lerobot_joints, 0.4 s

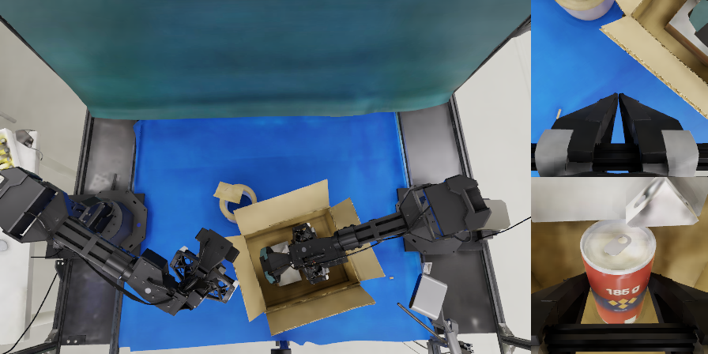R joints 15 22 10 0 74 -1, -93 -118 43, 8 -29 -95, 96 28 -1, 51. L joints -33 1 17 23 74 -97, -119 139 170, 35 -21 -91, -54 -84 -2, 0. Camera -143 20 1006, 27 0 -96, -2 -100 0
{"right_j1.pos": 14.7, "right_j2.pos": 22.2, "right_j3.pos": 10.0, "right_j4.pos": 0.4, "right_j5.pos": 74.3, "right_j6.pos": -0.6, "right_grip.pos": 79, "left_j1.pos": -33.2, "left_j2.pos": 0.5, "left_j3.pos": 17.1, "left_j4.pos": 23.4, "left_j5.pos": 74.1, "left_j6.pos": -96.6, "left_grip.pos": 0}

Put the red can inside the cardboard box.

{"right_j1.pos": 14.9, "right_j2.pos": 22.2, "right_j3.pos": 10.2, "right_j4.pos": 0.2, "right_j5.pos": 74.1, "right_j6.pos": -0.6, "right_grip.pos": 24, "left_j1.pos": -33.2, "left_j2.pos": 0.5, "left_j3.pos": 17.1, "left_j4.pos": 23.4, "left_j5.pos": 74.1, "left_j6.pos": -96.6, "left_grip.pos": 0}
